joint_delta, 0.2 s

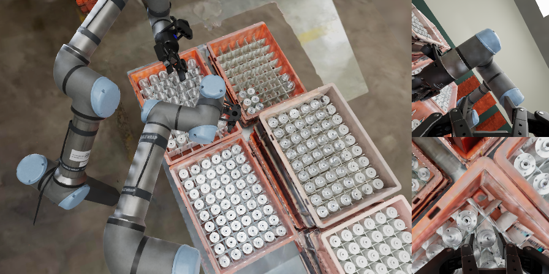R joints -52 -119 -67 -84 89 96, 633 12 211, 0 -2 -100, -85 -53 1, 41. L joints -71 -141 -29 -201 43 131, 601 163 421, -39 -91 14, -45 32 83, 63. Camera 370 -273 1265, 19 24 -95, 78 -63 0

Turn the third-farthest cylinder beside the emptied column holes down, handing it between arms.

R508519503478501508499 L500500500500500500499
